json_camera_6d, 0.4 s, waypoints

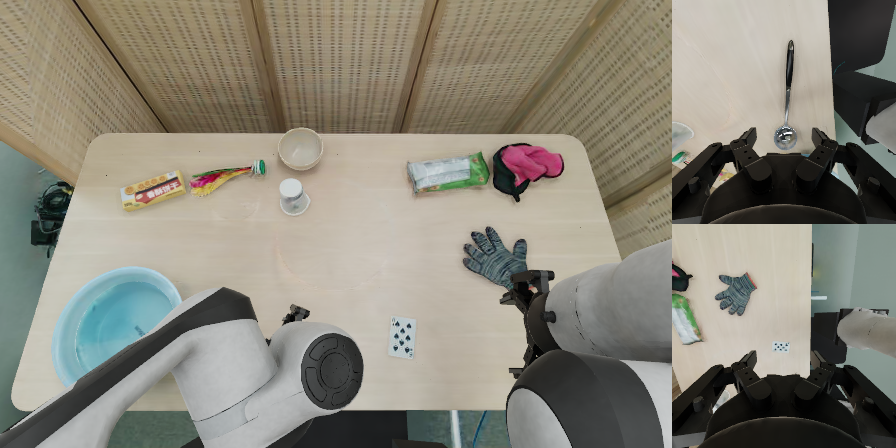R 247 155 469, 0 39 92, -5 92 -39, 85. L -106 226 627, -32 26 91, -32 88 -36, 85. Camera 797, 1 -37 -93
{"right": {"position": [0.247, 0.155, 0.469], "rotation": [0.999, 0.050, -0.020, -0.054, 0.919, -0.390], "gripper": 0.085}, "left": {"position": [-0.106, 0.226, 0.627], "rotation": [0.893, 0.404, 0.199, -0.318, 0.878, -0.357], "gripper": 0.085}}

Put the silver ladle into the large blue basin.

{"right": {"position": [0.247, 0.155, 0.469], "rotation": [0.999, 0.050, -0.020, -0.054, 0.919, -0.390], "gripper": 0.085}, "left": {"position": [-0.096, 0.249, 0.643], "rotation": [0.878, 0.435, 0.199, -0.351, 0.869, -0.348], "gripper": 0.085}}
